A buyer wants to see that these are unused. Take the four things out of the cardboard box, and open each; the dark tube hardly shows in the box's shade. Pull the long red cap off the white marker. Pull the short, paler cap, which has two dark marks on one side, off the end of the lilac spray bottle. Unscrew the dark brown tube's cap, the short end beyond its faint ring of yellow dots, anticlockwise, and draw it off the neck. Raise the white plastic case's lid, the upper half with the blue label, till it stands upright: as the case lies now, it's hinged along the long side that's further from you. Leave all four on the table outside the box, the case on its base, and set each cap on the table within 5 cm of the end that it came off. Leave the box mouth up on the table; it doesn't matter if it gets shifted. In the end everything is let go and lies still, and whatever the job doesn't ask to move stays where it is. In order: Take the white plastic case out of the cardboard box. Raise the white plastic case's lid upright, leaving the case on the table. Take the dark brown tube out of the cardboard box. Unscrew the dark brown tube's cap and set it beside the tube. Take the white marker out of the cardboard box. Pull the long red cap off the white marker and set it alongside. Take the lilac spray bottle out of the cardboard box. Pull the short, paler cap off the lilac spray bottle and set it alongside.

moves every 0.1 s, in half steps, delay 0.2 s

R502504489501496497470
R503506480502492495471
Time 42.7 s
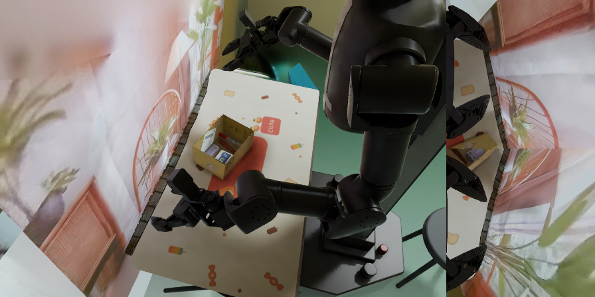C553 R494720531420561501501500600093e616677485 L451718367430559540550500587092e579679350

R508514455504484488476e523488543
R510518439507476485490e526484557
R513522428510470482500
R513524423508472480500
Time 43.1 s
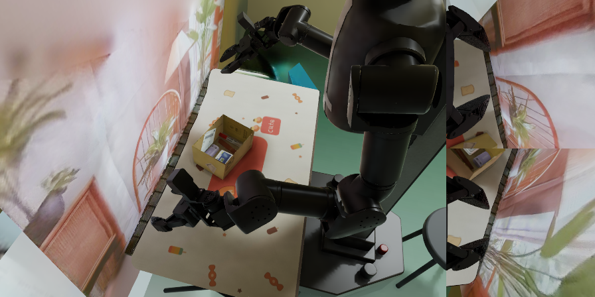C553 R495722524425566495491497600064e618676490 L451718367430559540550500587092e579679350

R509514446506480487500
R505510447507480489500
R510518439507476485500
R504512446504480488500
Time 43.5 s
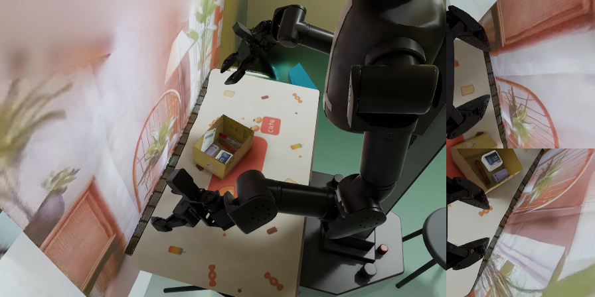C553 R498727510436576486472494596064e618674497 L451718367430559540550500587092e579679350

R506512449506480487500
R509516440507476485500
R505510447505480490500
R505512447507480489500
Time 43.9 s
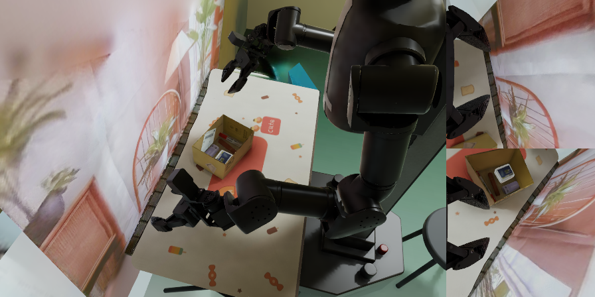C553 R500730500445582481459494591064e615673502 L451718367430559540550500587092e579679350

R510518439509476484500
R505512447506480487500
R506512451506480487500
R510518444507476485500
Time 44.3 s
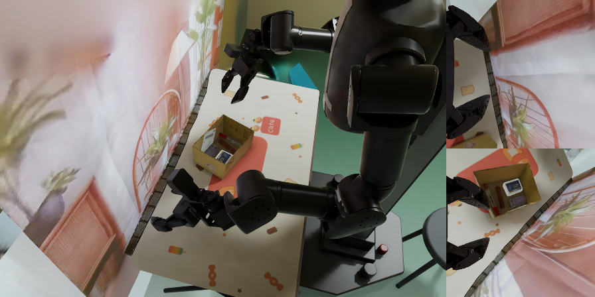C553 R502733488457587477445495584064e608671506 L451718367430559540550500587092e579679350

R506514451507480489500
R507514453507480489500
R512520443507476485500
R508514451506480487500
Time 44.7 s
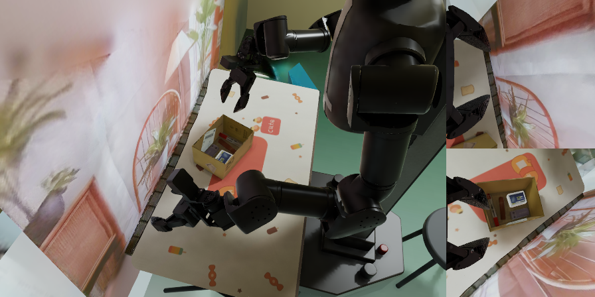C553 R504736479467591476435497576064e601670509 L451718367430559540550500587092e579679350

R505514454506482487500
R507516449508480487500
R506512449507480489500
R505510460505484490500
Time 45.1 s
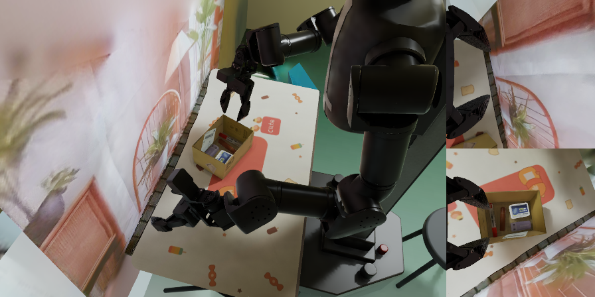C553 R506740468480595476425501566064e591668509 L451718367430559540550500587092e579679350

R504510469506486492500
R503508471504488494500
R502506476502492495500
R502506482502494495500
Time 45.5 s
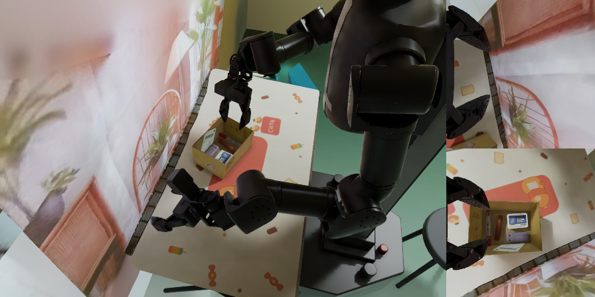C553 R507742461488597477418504558064e583667507 L451718367430559540550500587092e579679350

R502504487502494495500
R502504489503494497500
R500504487503494497500e492504484
R503504484501494496500e493506481
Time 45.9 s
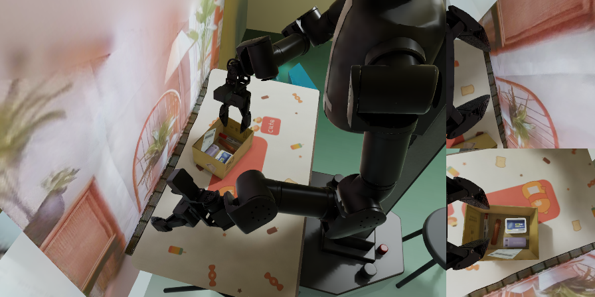C553 R508743458493597478416506554064e580667505 L451718367430559540550500587092e579679350

R504506486
R502504495
R501502497
hold
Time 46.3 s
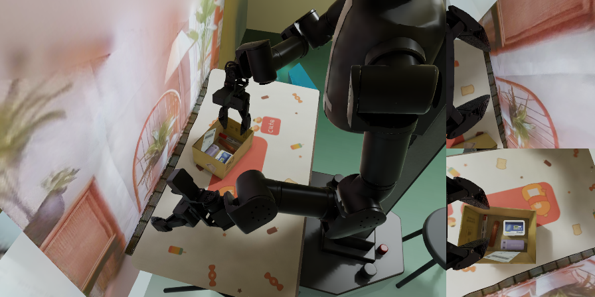C553 R508743456495597478415507552064e578667502 L451718367430559540550500587092e579679350

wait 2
R490512491501500496500
R480520484498500494500
R467532473495498491500
R461544473494500489500
R460540476497502491500
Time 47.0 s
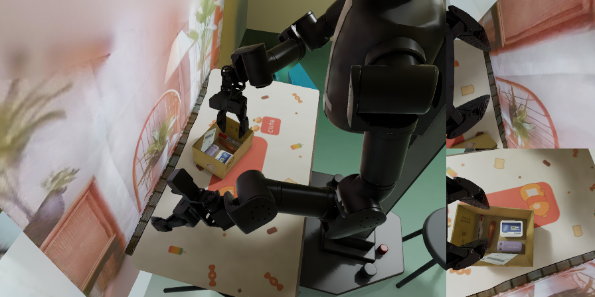C553 R504749451500597476415513551064e573667497 L451718367430559540550500587092e579679350

R473538482497502492500
R481536488496502495500
R488532491496502495500
R489524493498502494500
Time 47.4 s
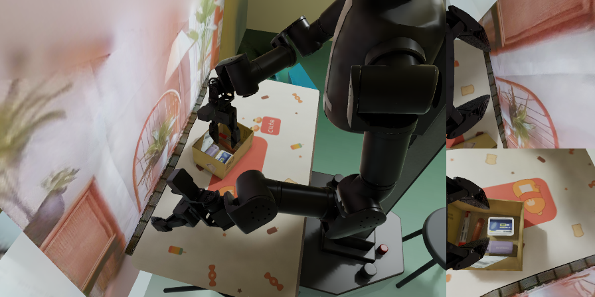C553 R500756447505596474415518550064e567666490 L451718367430559540550500587092e579679350

R489518493
R490514497497500499500
R495512498e484488502
R496512499499502498500e482486502
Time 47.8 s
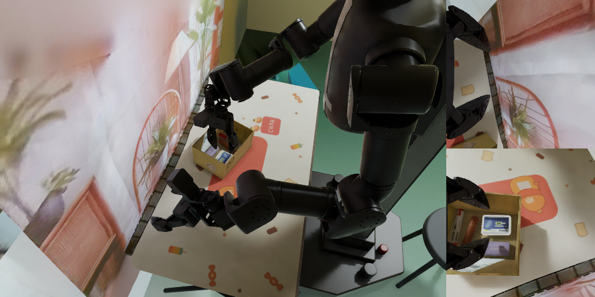C553 R499761446507596472416521550064e564665486 L451718367430559540550500587092e579679350

R495512504
R496514499499500498500
R498510494
R497504499
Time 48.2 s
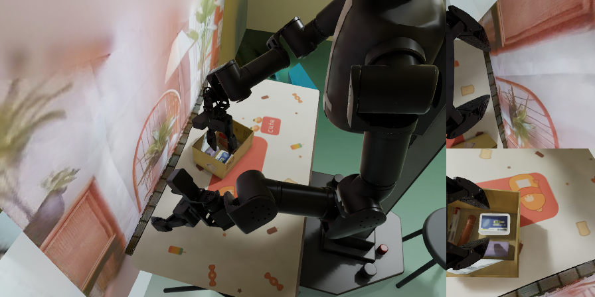C553 R498763445509595471417523550064e562664485 L451718367430559540550500587092e579679350

hold
R496498499
R496498499
R496498499
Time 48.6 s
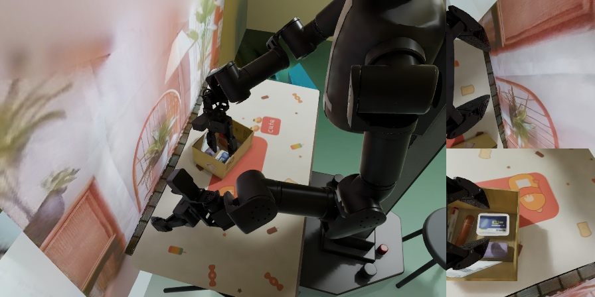C553 R498764445509595471417523550064e561664484 L451718367430559540550500587092e579679350

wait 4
R502504499499502498500
R503510497496502495500
R503518497496502495500
R504522499497502497500
R504524499
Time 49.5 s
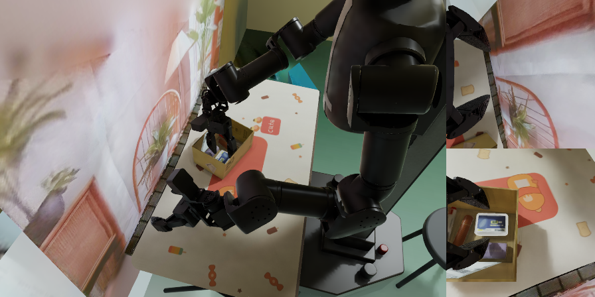C553 R498766445510595469418526551064e560663483 L451718367430559540550500587092e579679350

R503522501e484488491
R501516502e486490496
R499508509
R498504507507498508500
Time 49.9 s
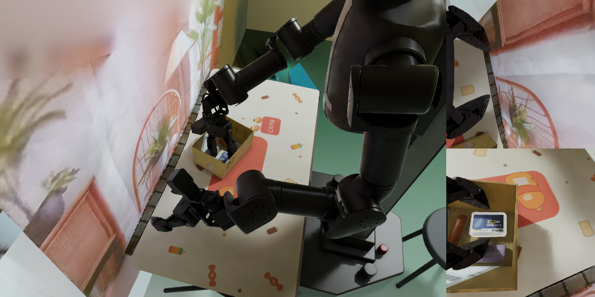C553 R498770444511594467418527551064e559662481 L451718367430559540550500587092e579679350

R495502510512500515500
R497500510513500519500
R494500508514498521500
R496498508514498521500e528514526
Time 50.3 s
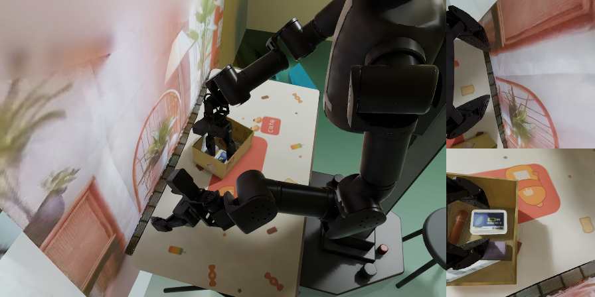C553 R496769445502597474416515552064e562664484 L451718367430559540550500587092e579679350

R498498507514500521500e525512523
R502500506508498512500
R508504499
R505504502
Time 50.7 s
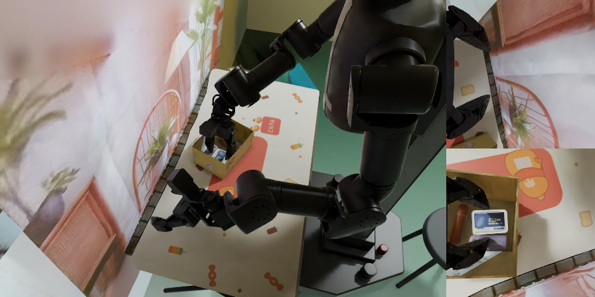C553 R494769446488598482415500553064e566666487 L451718367430559540550500587092e579679350

R505504502
R505502502
R505502502
R503502501
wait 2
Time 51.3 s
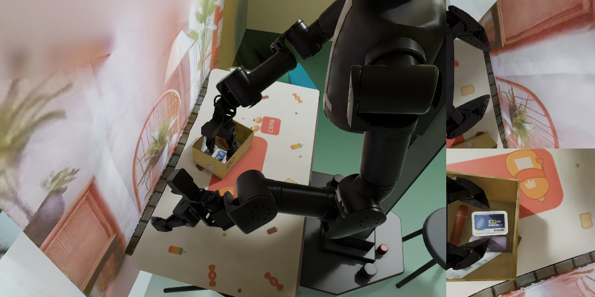C553 R495769447489598482415500552064e567667488 L451718367430559540550500587092e579679350

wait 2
R502504499
R502506499
R499504498500500500480
R497500497500500500480
R497498497500500500484
R497498497498500501487
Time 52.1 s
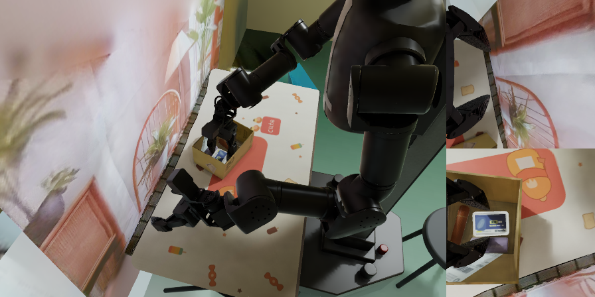C553 R495770447489598482415500553057e567667487 L451718367430559540550500587092e579679350

R497498499498500501487
R497498499500500500487
hold
hold
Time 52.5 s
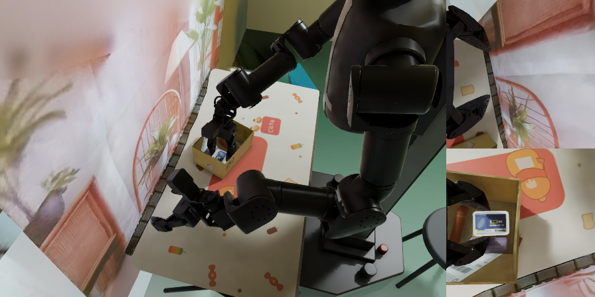C553 R495770447489598482415500552057e567667487 L451718367430559540550500587092e579679350

hold
hold
R500490500 L512504509500506500480
R500480500 L525506517500510500480
R499464503498498501490 L546514528497518499483
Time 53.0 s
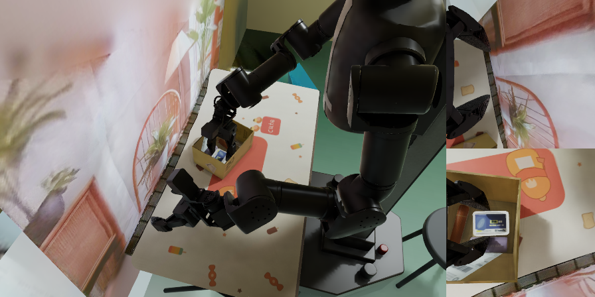C553 R495769447489598482415500553057e567666488 L451718368430558541551500586090e581678348

R500456506 L558516539497524499492e535482437
R498458507499498503490 L555516536497522499500e531478430
R499452503497496503490 L557520531495524498500
R501444508497496503490 L561520540497526497500
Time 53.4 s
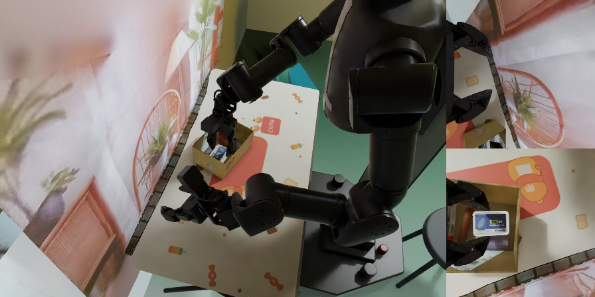C553 R495762447489598481415501552057e567666492 L460721374436559550562501578072e586676342

R497440510497496503490 L563520541497526499500
R498464505 L540512524497516499500e515482463
R501466504497496503490 L542514523497516499500e510482461
R510460505496496501490 L552514533496522499500
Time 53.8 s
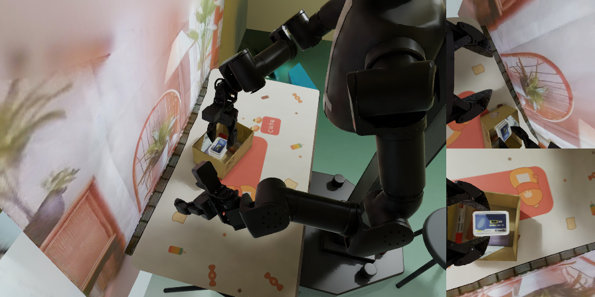C553 R495752448488597479413500550057e568664499 L471724382445560558573501568072e590673334

R512450509494496502490 L566522545499526496500
R503468503 L541512526499516498500
R513478502497498503490 L540512524497516499500
R529478498496496501490 L552514533497522499500
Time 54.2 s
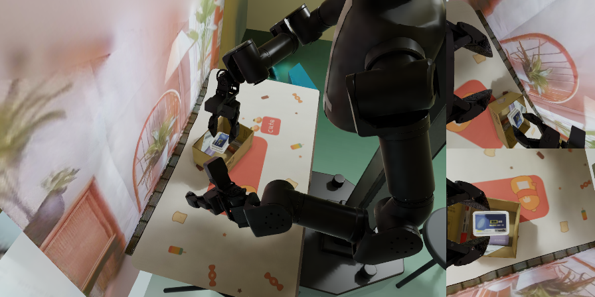C553 R497744449488596475412501547057e571663504 L481726388455561565583502556072e592670328

R537478498494494502490 L564518543497526499500
R523488498 L540514524497516499500
R534496494496498501490 L543514525499516498500
R547496490494496502490 L552514533497522499500
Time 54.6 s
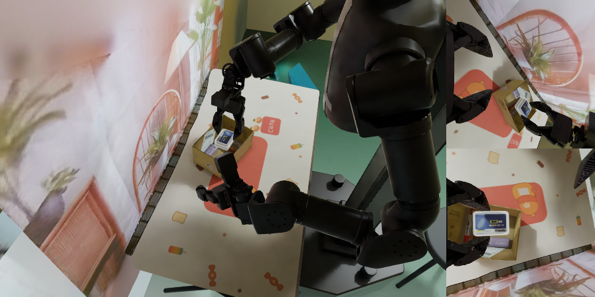C553 R502740448487595472411501545057e574663508 L490729394464562569589502545072e593668326

R560500490494494502490 L565520541497526497500
R537500496 L541512526499516498500
R538500493494498502490 L541512526499516498500
R547498490493496505490 L554516532497522499500
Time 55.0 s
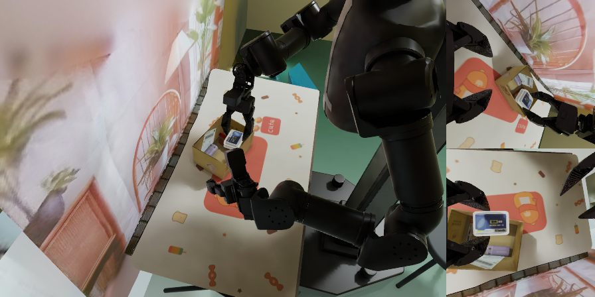C553 R511740446487594469409502542057e582664511 L499731401474563573595502532072e593667323

R564502488494494502490 L565520541497526499500
R540500492 L541514526499516498500
R536498494496496501490 L541512526499516498500
R546498492494496502490 L552514533497522499500
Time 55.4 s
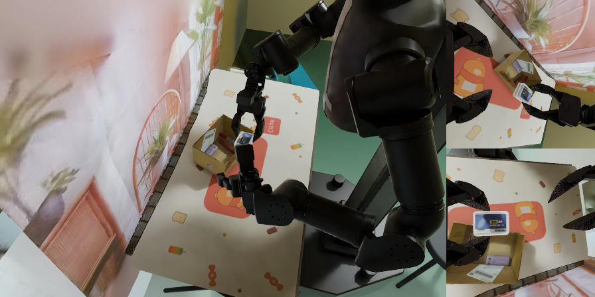C553 R520740444487593465408502539057e590664515 L508733407485564575598502519072e592666322

R562502489492494503490 L563516541497526499500
R538502493496496501490 L539510527499516498500
R536506494496496499490 L539510527499516498500
R542508492492494503490 L550514533498522501500
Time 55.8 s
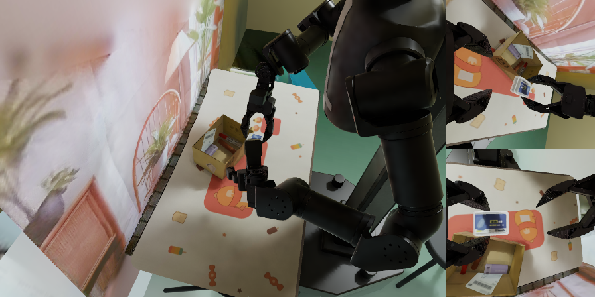C553 R529740442486591461407502536057e597664518 L518736413496565576600501505072e591666321

R554512492491492503490 L561516540498526501500
R535510498494496502490 L538510525499516498500
R525510498496496501490 L531508523499514498500
R518510496494496502490 L533510522498516501500
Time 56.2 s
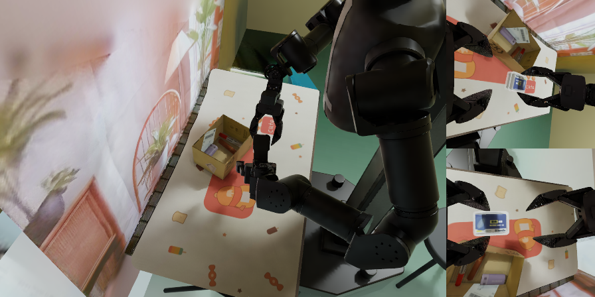C553 R536741441487589456405501532057e604662520 L527738419506566575600501491072e589666321

R521514499494496502490 L536508524498516501500
R518514504496496501490 L528508520499512498500
R516510503 L522506515499510498500
R510508503498498501490 L517504511500506500500
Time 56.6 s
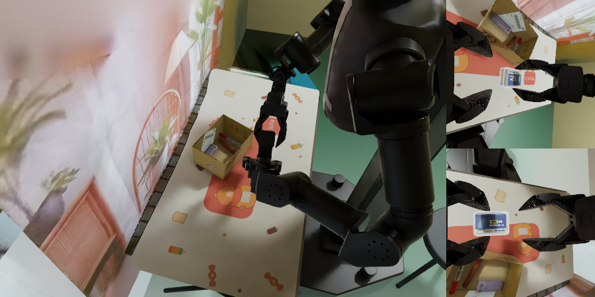C553 R539743439486586452404501528057e607661522 L533740423514567573598500482072e587667322

R509506501 L514502510500506500500
R508508506498500501490 L512504511
R507506502 L512504511500506500500
R508508504498498501490 L514502510500506500500
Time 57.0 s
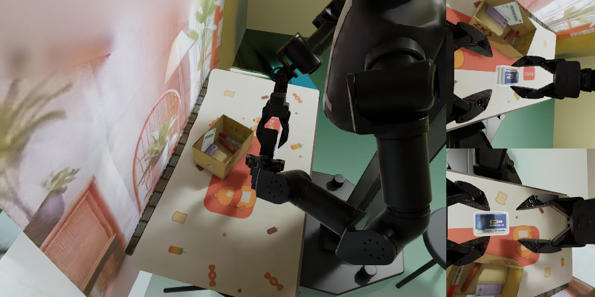C553 R541744439486585450404500527057e609660523 L536741425517567573597500478072e586668323

R507508502 L512502509500506500500
R506506504 L508502506
R503502501
hold
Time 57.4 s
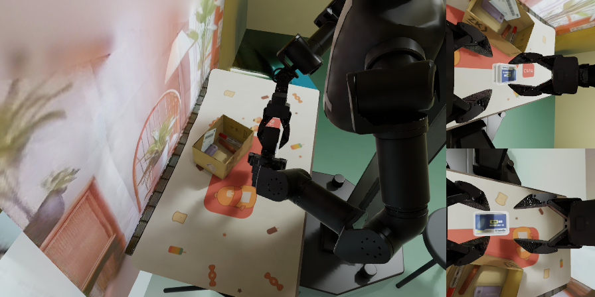C553 R542745439487585449403500526057e610660523 L539741427519567572597500474072e585668323

hold
L502504506
L502510512500498500500
L503514516
L506514517501498502500
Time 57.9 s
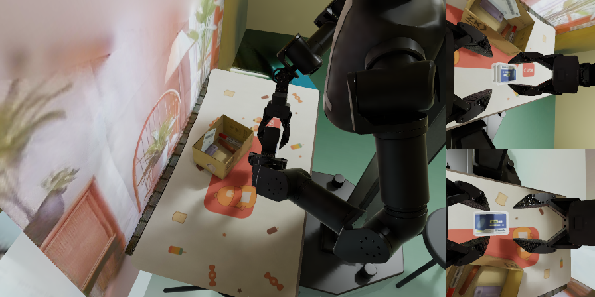C553 R542745439486585449403500526057e610660523 L539742428519567572597500475072e585669324

L505512513
L507510513500498500500
L503510509
L504508511
